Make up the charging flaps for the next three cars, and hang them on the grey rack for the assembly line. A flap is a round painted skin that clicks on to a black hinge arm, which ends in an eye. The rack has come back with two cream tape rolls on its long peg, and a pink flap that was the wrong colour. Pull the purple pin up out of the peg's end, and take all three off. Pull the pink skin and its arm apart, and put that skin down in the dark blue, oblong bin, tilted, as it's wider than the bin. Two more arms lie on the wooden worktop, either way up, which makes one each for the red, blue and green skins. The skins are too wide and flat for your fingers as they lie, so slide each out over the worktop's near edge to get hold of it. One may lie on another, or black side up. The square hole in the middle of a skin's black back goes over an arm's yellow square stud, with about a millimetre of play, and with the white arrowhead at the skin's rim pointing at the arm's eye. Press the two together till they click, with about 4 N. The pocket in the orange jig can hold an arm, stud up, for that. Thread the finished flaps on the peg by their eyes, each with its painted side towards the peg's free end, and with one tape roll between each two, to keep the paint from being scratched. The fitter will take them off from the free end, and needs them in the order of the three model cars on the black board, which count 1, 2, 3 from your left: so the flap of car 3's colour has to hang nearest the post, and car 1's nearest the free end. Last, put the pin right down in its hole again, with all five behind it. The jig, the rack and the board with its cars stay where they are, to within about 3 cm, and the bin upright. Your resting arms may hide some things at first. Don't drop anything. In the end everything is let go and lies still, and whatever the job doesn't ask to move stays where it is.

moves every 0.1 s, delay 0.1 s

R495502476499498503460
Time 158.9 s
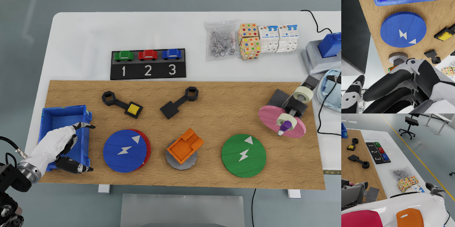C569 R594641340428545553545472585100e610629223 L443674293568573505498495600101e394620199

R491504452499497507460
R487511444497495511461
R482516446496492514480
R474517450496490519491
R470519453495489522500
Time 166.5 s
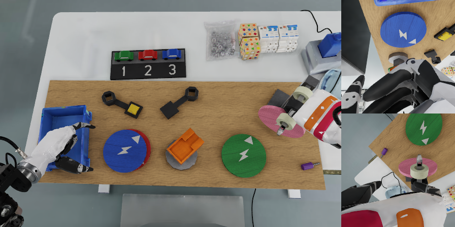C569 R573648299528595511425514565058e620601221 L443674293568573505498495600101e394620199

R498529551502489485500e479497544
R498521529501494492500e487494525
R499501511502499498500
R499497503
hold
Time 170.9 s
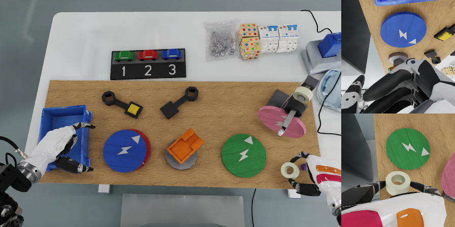C569 R577694282448583521520488597043e620615204 L443674293568573505498495600101e394620199

R505517507500523522490e486533481
R505520506500520519490e482535479
R502526502499512512490
R500528500500504504490
R500519501
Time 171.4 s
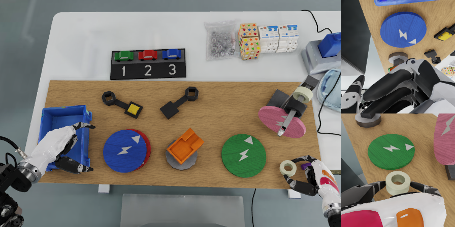C569 R579704284435565539551500586042e614628198 L443674293568573505498495600101e394620199

R499512501
R500504502501500500528e493509494
R500501502500500500528e495506493
R501500501500501500522
R501499501500501500506
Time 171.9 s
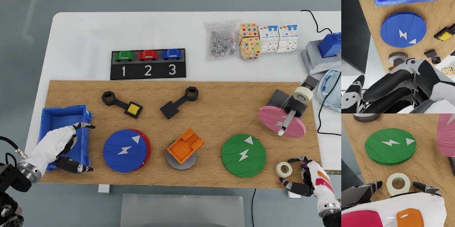C569 R579709284434565539551500586056e610633197 L443674293568573505498495600101e394620199

R501499501
R501498501
hold
hold
hold
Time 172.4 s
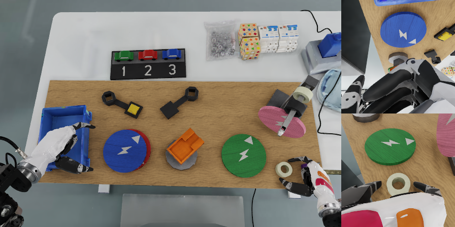C569 R579708285435565539552500585057e611632196 L443674293568573505498495600101e394620199

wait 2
R507486496
R514472493501499499500
R511458500502492492505
R503450507503485486505
R497441516505480482506e519459510
R496440519505478480505e515458513
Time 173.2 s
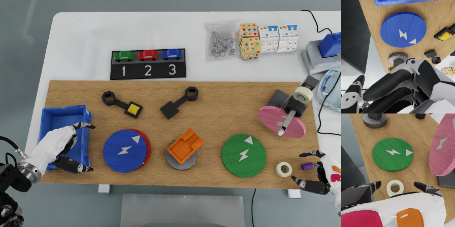C569 R581690285438571532539492592058e618619197 L443674293568573505498495600101e394620199

R495438520505478480506
R496438520505478480505
R495444521506478479506
R495450522507478479505
R494462522507477479505
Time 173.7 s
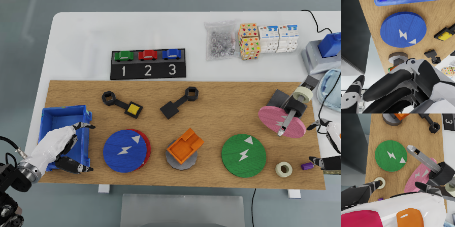C569 R578662294458589517494479598062e623600204 L443674293568573505498495600101e394620199

R494471523506476478500
R493484523506477479500
R491492524506476480500
R490502523505476479500
R490505524506476479500
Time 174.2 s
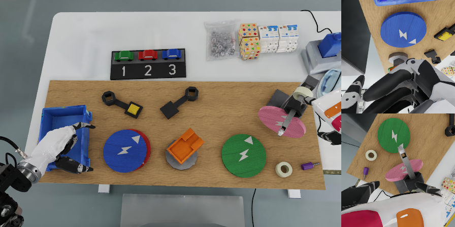C569 R576653305490598514445483582063e622601214 L443674293568573505498495600101e394620199

R489508523505475479500
R489508523505475478500
R492502514504486488500
R495498505501496498500
hold
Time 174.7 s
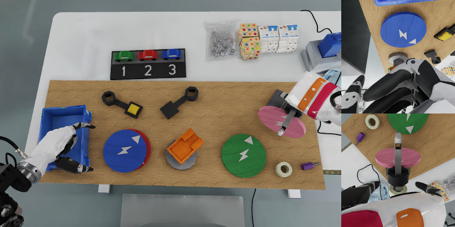C569 R572657314514596522417499556063e618604226 L443674293568573505498495600101e394620199

hold
hold
hold
R502513503
R504526506
R504525504499500500496
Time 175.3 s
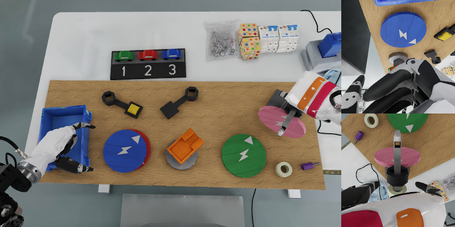C569 R573659315514596523417499556063e618605227 L443674293568573505498495600101e394620199

R502517502e498496505
R501508501500500500460e500492504
R503500502501501499460
R502498502501501500460
R501499500500500500462
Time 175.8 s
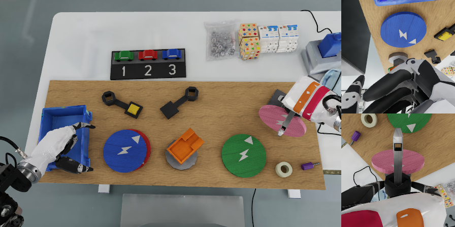C569 R574665316514597522417499556043e617605229 L443674293568573505498495600101e394620199

R501499500500500500462
R501499500500500500462
hold
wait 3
R500498500 L523487501489499492479
R500496500 L547474503479498485479
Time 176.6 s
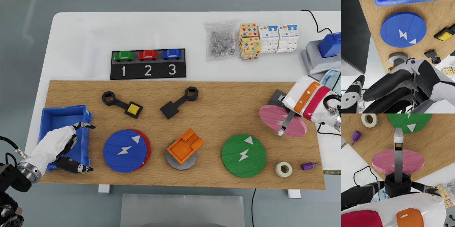C569 R574665316514597522417499556043e617605228 L444674292569572502496500600096e394620202

R493496490 L560462508479499483472
R486498480 L559462510479498482482
R483500474e505487491 L558461511479498482474e478432581
R484501474e505486492 L541457521480495487482e490429578
R484499475 L523464523490496493500e500453550
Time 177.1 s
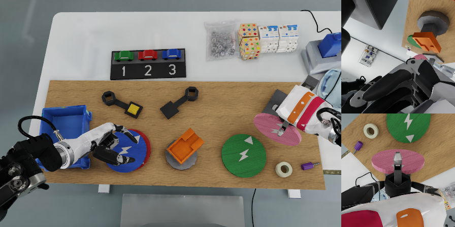C569 R568664308514597522417499556043e619602225 L474662289589541478501546589045e392613226

R484499475 L509475520e501471526
R483501473 L500486513504500500500
R483502473 L499496505
R481501471
R480501468 Le500486505
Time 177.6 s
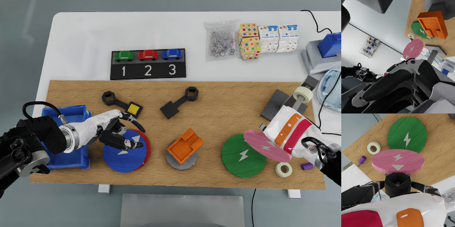C569 R560664296514596522417499556043e620600223 L478654294591536478501550586041e391602237

R467493482495494507490 Le499483506
R454486497491489513490 L498492507503499501500
R445474515490486517490
R440472519488484520490 L500503497
R439469522489484521490 L500502498e500486505
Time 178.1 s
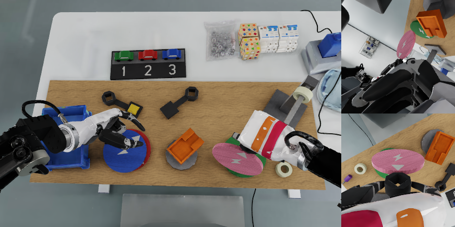C569 R539658292493599508411490544043e616603230 L478654295591536478501550587041e391598239

R438471521488483520490 Le501484506
R438471521488483520490 L500494505
R437471520488483521490
R461483511493490512490 L499503498
R485495503498497503490 L499502498
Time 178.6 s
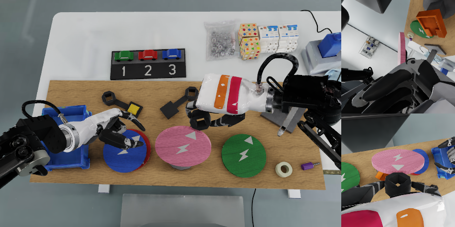C569 R511645302461590481409465522043e599609251 L478654295591536478501550587041e392595240

hold
hold
hold
hold
hold
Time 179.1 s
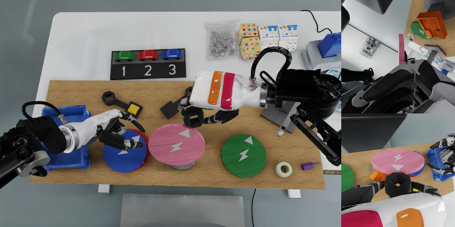C569 R509644302460589479409464522043e596610253 L478654294591536478501550587041e392595240

hold
L514506500500501499500
L528511500
L527509498500502499493
L518505496500502499493e508500514
L508503498500500500466e504495508
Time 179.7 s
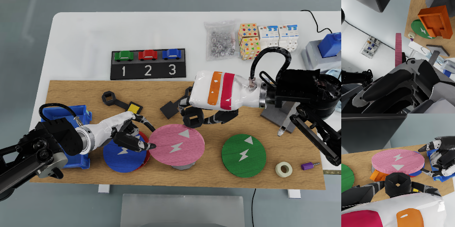C569 R509644302460589479409464521043e596610253 L485658294591536477502550586037e395598244

L504495503502500500469
L502498501
hold
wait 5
R500500500500500500534
R500500500500500500534
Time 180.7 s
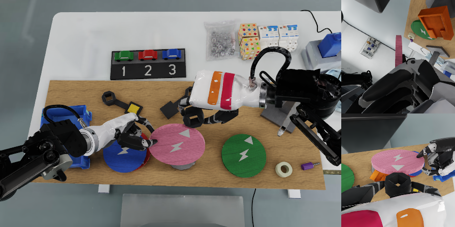C569 R509644302460589479409464522043e596610253 L486658294591536478502550587009e396597246

R500500500500500500527
R500500500500500500506
hold
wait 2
R501497500514506497500
R502495499527512494500
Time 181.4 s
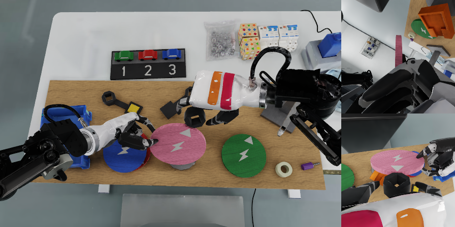C569 R508644302460590483409464522063e597610252 L487658294591536478502549587009e396597246

R504494496532513493500
R504497496532513493500
R501499494531512493500
R500501493530512493500
R499502494517507496500
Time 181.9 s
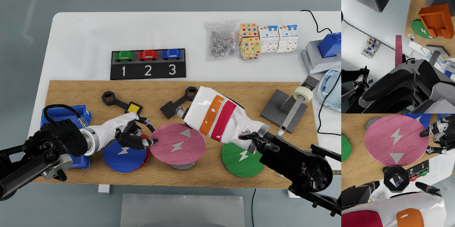C569 R510642303477586545410464523063e605612244 L487658294591536478502549587010e396597246

R497503494503501499500e499497502
Re501492503
R501498502
R501499502
R501499501
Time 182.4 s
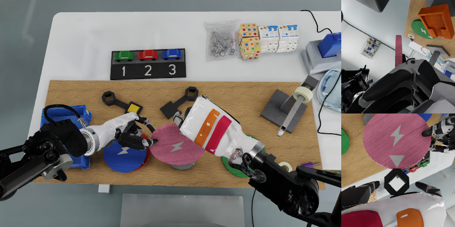C569 R509642301480583553409464522063e605613244 L487658294591536478502549587010e396597246

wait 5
R501501501
R502502503501501500500
R502504504501501500496
R500506503e499487506
R499504501500500500460e499486507
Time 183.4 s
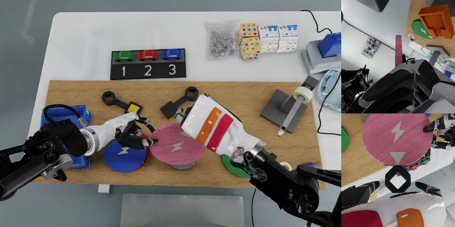C569 R509643302480582554410463523063e605612244 L487658294591536478502549587010e396597246

R501499502501500499460
R500500500500500500460
R500500500500500500462
R500500500500500500462
R500500500500500500462
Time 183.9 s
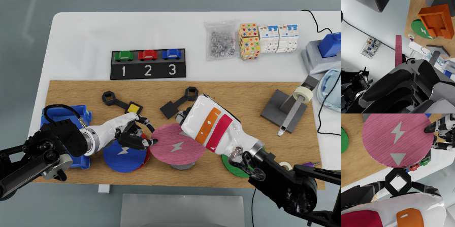C569 R509643302481582554410464523043e605609246 L487658294591536478502549587010e396598247

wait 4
L500501503498504498496
L500503506495509495496
L500504509495510494496
L500504510495509495496
L500505510495509495496e512501516
L501506511495509495496e515502518
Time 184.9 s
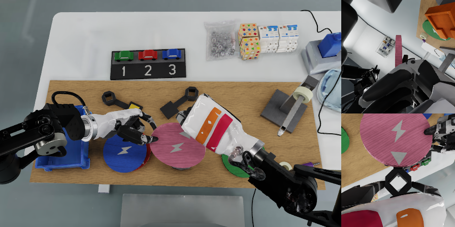C569 R510644303481582554410464524043e605609246 L487659295588525460520556580010e399600250

R499498500 L501505513496509496496
R499498500 L501506513496509495496
L502504508496507496496
L502503504497506497496
L501495491498504498496
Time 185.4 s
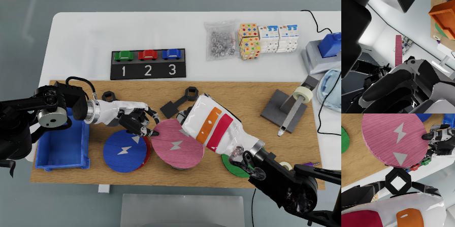C569 R510644303481582554410464523044e605609246 L488661299582513445538560570010e406602257

L501489481
L500491485
R501502500 L497498496
R501502500
R501502500
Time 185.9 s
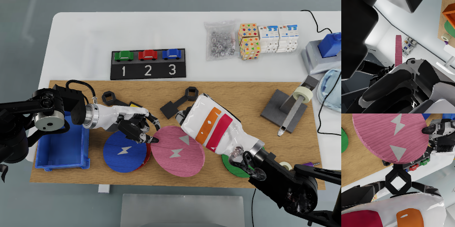C569 R509643302480582554410463523044e605609246 L488659294581511442540561569010e404601256

hold
R505520505486505503490 L492503496507512505496
R509538510471509506490 L483506491513525511496
R511544513467511506490 L483503491515529512496
R511543514468511506490 L484502491515530512496
R510544513467510507490 L483503492515530511496
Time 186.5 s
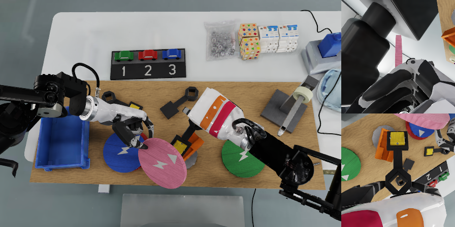C569 R513658306478595521417470547044e602613247 L480662289554534423554556563010e407598259

R511544514467511507490 L482504493514529511496
R510543513468511507490 L479504495514529512496e511477511
R510543513469510507490 L476501499515530511496
R506541509479507505490 L471499508516530510496
R502539506488504502490 L465503510514530511496
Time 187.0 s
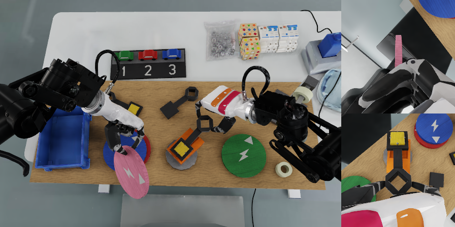C569 R519680312465590472430495571043e593619252 L466666287498562422571556543010e411591263

R499527500494501501490 L458503518514529512496e509469505
R499515500 L453501524515529511496e507467502
R500506500 L450498533517530511496
R501503499 L447500532516529511496
L445503529515529511496
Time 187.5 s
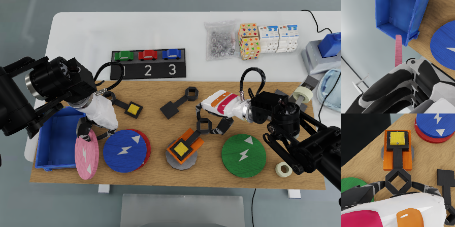C569 R519690313463587466432499573043e587623253 L441669298447572456574565518010e414580264

L444504528515529511496
L458512521511521509496e497492496
L472520514507513506496e504498502
L491528510504508502496
L499536504502503500496
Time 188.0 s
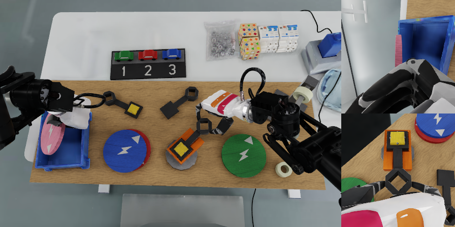C569 R519690313463586466432499573043e587623253 L419676309426567494567574504010e412577263

L500538498
L500533497e516516512
L500524498e517508511
L505513503
L503506504
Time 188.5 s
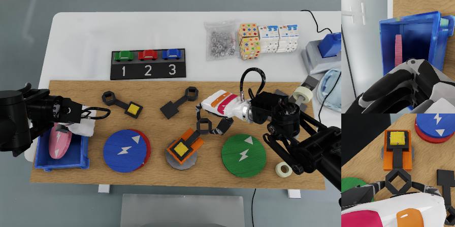C569 R519690313463586466432499573043e587623253 L418691309426567496567574504010e417585267

L501503501
hold
hold
L500500501500500500530
L500500501500500500530
L500500500500500500518
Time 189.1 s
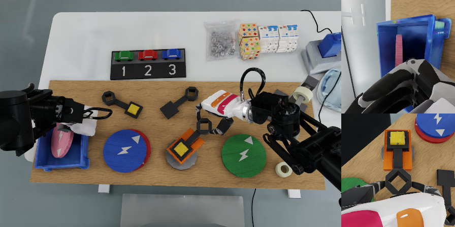C569 R519690313463587466431499573043e587623253 L419692309426567496567574504019e418586267

L500500500500500500505
hold
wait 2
L507494500
L513488500
L517485502
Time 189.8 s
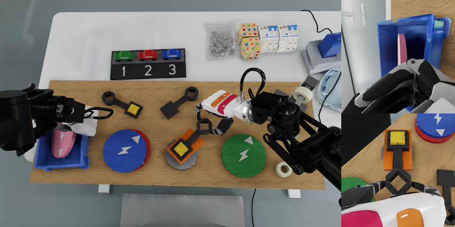C569 R519690312463587466431499573043e587623253 L420691309426567496567574504027e418585268

L516484503e511486504
L510490502e509489504
L506494505
L502499502
hold
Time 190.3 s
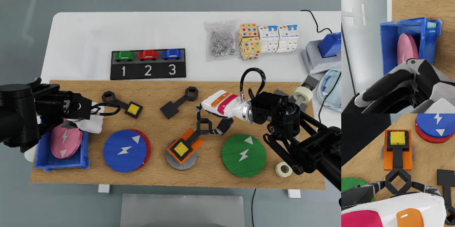C569 R519690312463587466431499573043e587623253 L425687309426567496567574504027e421580268

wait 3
R500500500498501502490
R500500500495501505490
R500500501494501507490
R498498502494502507490
R498498503497502505490
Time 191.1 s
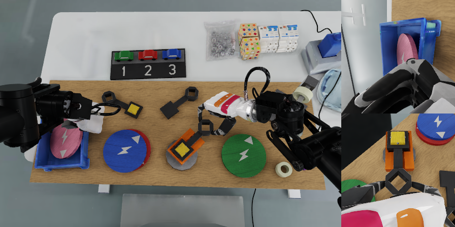C569 R520691312458582460432501573043e586623254 L425687309426567496567574504028e421580269

R497498504
R496499504
R496499504
R497498504
R498497503
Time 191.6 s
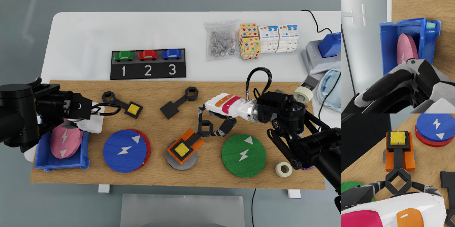C569 R520692312456580459433501574043e584624254 L425687309426567496567574504028e421580269

R498497503
R498497503
R498497504
R498498503
R498498502
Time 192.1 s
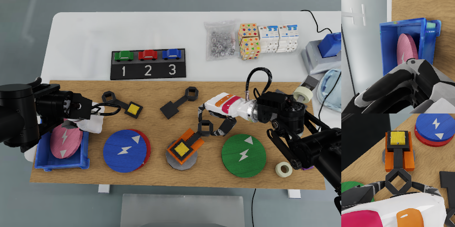C569 R520692312455580459433500574043e584624254 L425687309426567496567574504028e421580269

R499498501
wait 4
R500500501500499501490
R499500502501498503490
R499502501
R500505499
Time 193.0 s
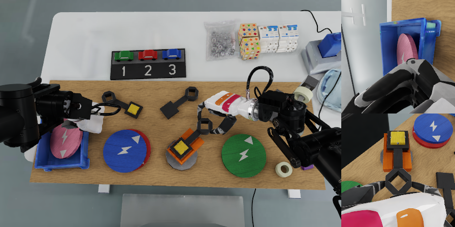C569 R519691313453579460432497574043e583625254 L425687309426567496567574504028e421580269

R501506499
R501506498
R500504498499500500526
R500503498499500499526
R500503498499500499520
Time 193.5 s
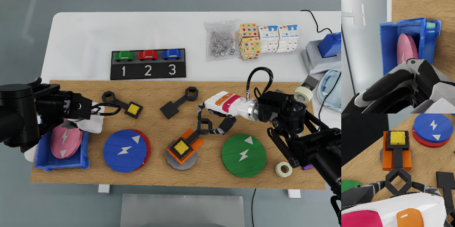C569 R519692313453579460432497574049e582625254 L425687309426567496567574504028e421580269

R500502498500499500506
R500501499
hold
hold
hold
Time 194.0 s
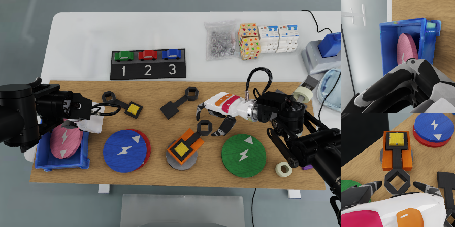C569 R519693313453579460432497573056e583624254 L425687309426567496567574504028e421580268

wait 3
R508488506 L504481500
R515475512 L508463501
R526461517504498492505 L505471504
R532454516508495486505 L501489503
R541456516512491480500 L499499499
R548463516514490476500
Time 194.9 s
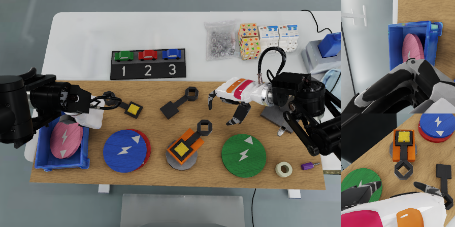C569 R530678318468587462427503569057e588614256 L427677310426567497567574504028e420574267

R550466517515489474500 Le506496502
R551468517515488474500 Le506496502
R551470517515488473500 L503498503
R551470516516488473500
R550472516516488473500 L498501498
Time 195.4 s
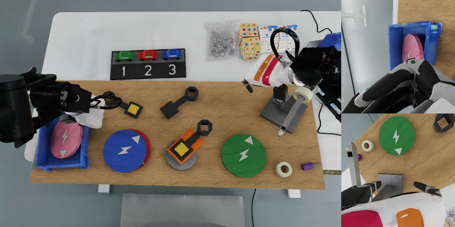C569 R556664325520597485421525555057e595596256 L427677310426567497567574504028e421573267

R551474516515488473500 L498501498
R551487515515488473500
R551499514515488473500e506482493
R530504506508494485500e501487497 Le506497502
R508498502502498496500 Le505497502
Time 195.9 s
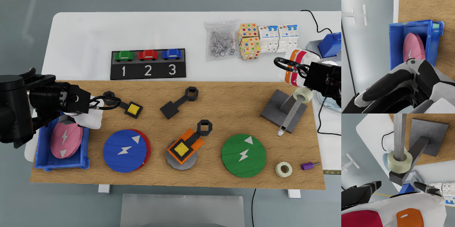C569 R582658332563576516428549549057e599586252 L426678309426567496567574504028e422573267

R498497502 L502499502
hold
L498501499
L498500499
hold
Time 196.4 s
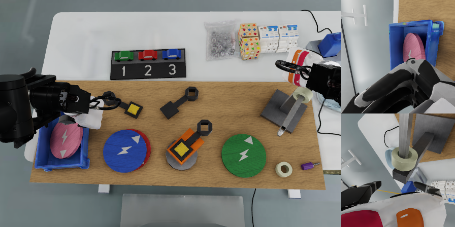C569 R583657333564575518428550549057e599584252 L427677309426567496567574504028e423572268

hold
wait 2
R494508490
R489516480
R490518477
R493514482e501495498
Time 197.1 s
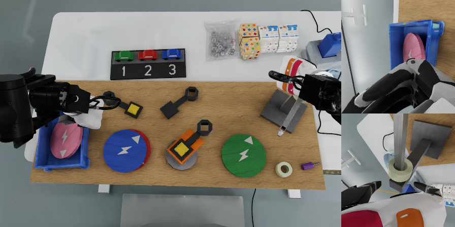C569 R580661328564575518428550548057e600585251 L427677310426567496567574504028e423572268

R498509491e497492501
R503505500
R502502502501500500460
R502501500500501500460
R501501500500501500460
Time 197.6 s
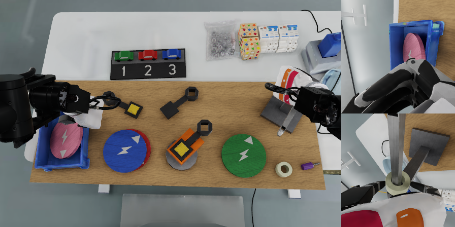C569 R579665325564575518428549549043e600584251 L427677310426567496567574504028e423572268

R501500500500500500463
R501500500500500500463
R501500500500500500463
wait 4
R500499500
R500497500
R493497489
R486498479
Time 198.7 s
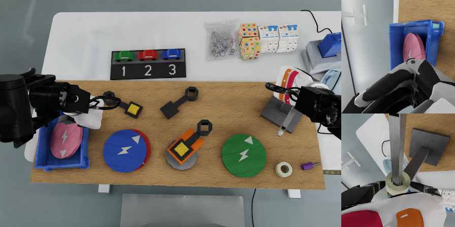C569 R579664324564575518428550549042e600583251 L427677310426567496567574504028e423572268

R482500474e501491497
R482500474e500491498
R483498475
R483499475
R482499475
